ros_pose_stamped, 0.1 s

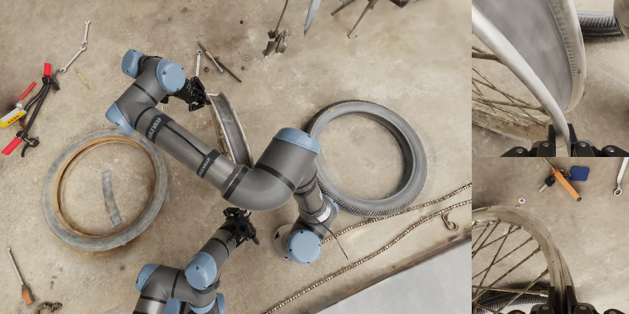R 630 -118 294, -11 -58 -81, 91 -38 15, 14. L 181 -110 215, 32 -57 -75, -93 -34 -13, 14. Camera 163 -61 1051, 27 -10 -96, -35 -94 0
right_pose: {position: {x: 0.6300, y: -0.1180, z: 0.2942}, orientation: {x: 0.805, y: 0.508, z: -0.208, w: 0.226}}
right_gripper: {position: 0.0139}
left_pose: {position: {x: 0.1811, y: -0.1103, z: 0.2150}, orientation: {x: 0.754, y: -0.556, z: 0.319, w: 0.146}}
left_gripper: {position: 0.0144}

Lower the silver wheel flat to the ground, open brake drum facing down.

right_pose: {position: {x: 0.6278, y: -0.1183, z: 0.2983}, orientation: {x: 0.805, y: 0.508, z: -0.208, w: 0.225}}
right_gripper: {position: 0.0002}
left_pose: {position: {x: 0.1839, y: -0.1113, z: 0.2237}, orientation: {x: 0.751, y: -0.556, z: 0.327, w: 0.143}}
left_gripper: {position: 0.0005}
